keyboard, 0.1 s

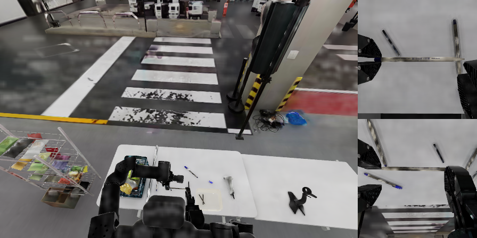R 72 1237 418, -10 57 82, 4 -82 57, 26. L -81 1265 454, 3 100 -1, -9 -1 -100, 6. Camera 1377, 0 72 70, 100 -1 0

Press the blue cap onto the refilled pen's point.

R> d10 r4 w4 k1 e1 L> a6 r1 w1 x6
